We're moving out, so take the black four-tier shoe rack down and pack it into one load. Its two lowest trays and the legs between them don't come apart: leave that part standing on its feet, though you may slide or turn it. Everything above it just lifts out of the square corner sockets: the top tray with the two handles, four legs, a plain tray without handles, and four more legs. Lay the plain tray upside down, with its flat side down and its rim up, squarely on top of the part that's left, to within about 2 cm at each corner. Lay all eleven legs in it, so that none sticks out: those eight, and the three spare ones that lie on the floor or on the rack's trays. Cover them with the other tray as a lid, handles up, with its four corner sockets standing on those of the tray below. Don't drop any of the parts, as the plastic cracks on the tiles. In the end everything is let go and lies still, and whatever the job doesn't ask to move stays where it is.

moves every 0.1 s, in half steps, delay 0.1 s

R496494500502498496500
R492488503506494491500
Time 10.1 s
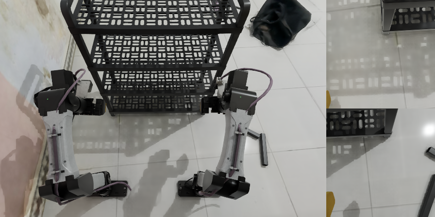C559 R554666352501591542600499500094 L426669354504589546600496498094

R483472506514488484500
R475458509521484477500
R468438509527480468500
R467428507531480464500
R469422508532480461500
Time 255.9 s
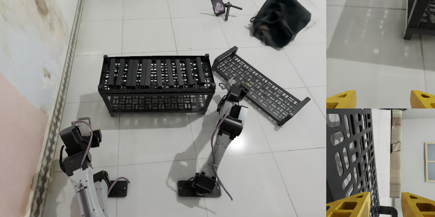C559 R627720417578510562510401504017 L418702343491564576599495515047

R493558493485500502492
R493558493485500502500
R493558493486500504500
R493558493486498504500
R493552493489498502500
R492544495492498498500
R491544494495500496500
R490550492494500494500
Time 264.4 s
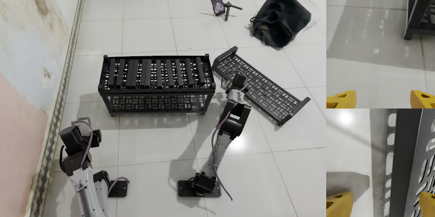C559 R621735414558571541554429546059 L418702343491564576599495516047

R513526499
R510526496
R512526497
R513526499
R521526503
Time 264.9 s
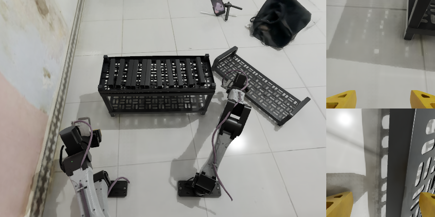C559 R622735415557570542554429545059 L418702343491564576599495516047

R526526507
R535526514
R540526515
R542526518497502502500
R544526517
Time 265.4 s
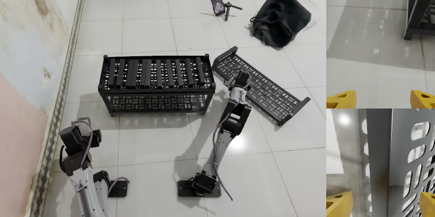C559 R626735419557570542555429544059 L418702343491564576599495516047

R539526513
R535526511
R527526504494500502500
R523526502
R517528496
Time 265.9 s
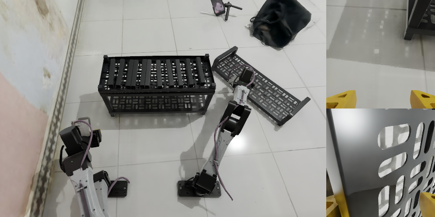C559 R632735423557571542555429545059 L418702343491564576599495516047

R513528494
R512528492
R512528492
R507512493
R504494495497502499500
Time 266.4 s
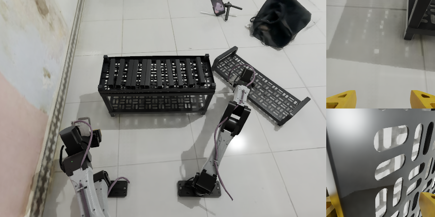C559 R632735423557571542555429545059 L418702343491564576599495516047

R504496495
R505496497
R505496497
R505498497
R505496497
R505498497
R505498497
R505498497
R505496497
R505496497
R505496497
R505498497
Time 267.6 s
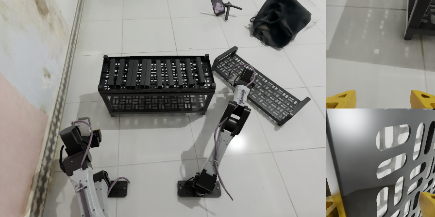C559 R632735423557571541555430546059 L418702343491564576599495516047

R505496497
R507450503510500494500
R511404510520500487500
R507406507521502482500
R502408503522502479500
R497408502524502475493
R494408499526502469493
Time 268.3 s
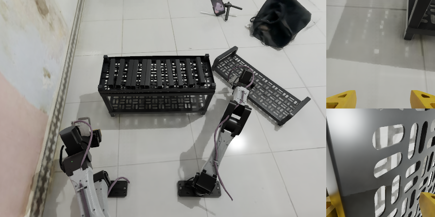C559 R632735423560566545551425541058 L418702343491564576599495516047

R493406497526504467491
R491404496526504467495
R489404498527504468493
R489402498529504467495
R489402498531504466491
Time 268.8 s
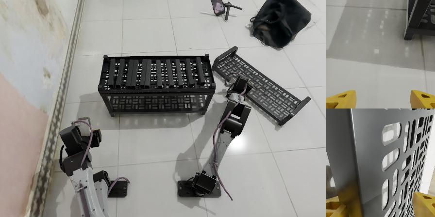C559 R632734423569549553538413531046 L418702343491564576599495516047

R488400496531504466493
R488410496529504467491
R490418495526504467494
R491432496524504471492
R491454496519504474494
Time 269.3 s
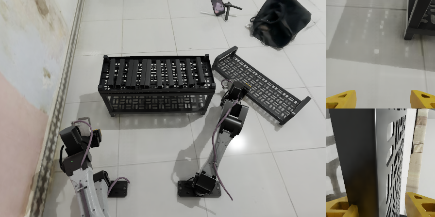C559 R631731422576527559521404517032 L418702343491564576599495516047

R492468498513504480495
R492482498508504486500
R492488498505504492473
R493480500506504494473
R494474502507504496482
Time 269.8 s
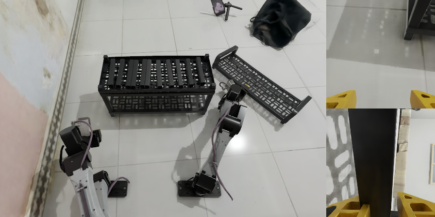C559 R631728422579516560511401511018 L418702343491564576599495516047

R494480502505504497483
R496480500505504497483
R496478500507502496490
R496476500508502495490
R493476500511502491490
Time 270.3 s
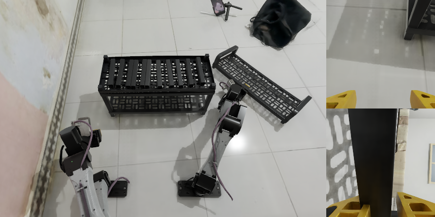C559 R631728422579515560511401510018 L418702343491564576599495516047

R492476498511504488490
R492470498514504484490
R493462500515504483490
R494458499515504486490
R496450500513504487490
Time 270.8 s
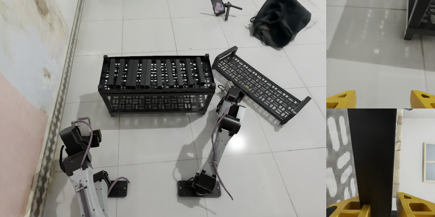C559 R631730421579509560506400506018 L418702343491564576599495516047

R497446502511502488490
R497448502512504490490
R498448504511504491490
R498448504511502491490
R498454504509502492490
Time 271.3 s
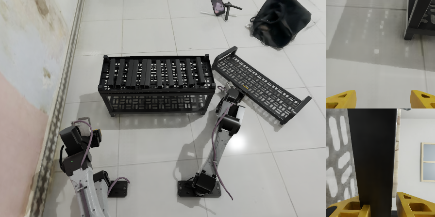C559 R631730421580507560505400506018 L418702343491564576599495516047

R499460503509502492490
R501466502507502493490
R503472501506502494490
R503476501504502495490
R503478501504502495490
R503476501504502495490
R501474502504502495490
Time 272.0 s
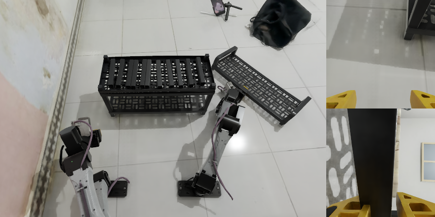C559 R630731421580507560505400506018 L418702343491564576599495516047

R501472502503502493490
R501472502503502493490
R501472502503502493490
R501472502503502493490
R501472502503502493490
R503474501503502493490
R503474501503502493490
R503476501
R503478501
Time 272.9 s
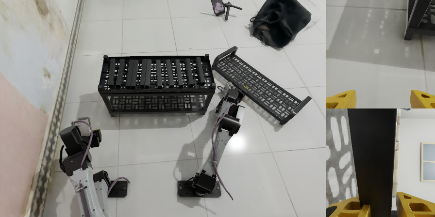C559 R631730421580507560504400506018 L418702343491564576599495516047

R503478501
R503480501
R503480501
R503480501
R503482501
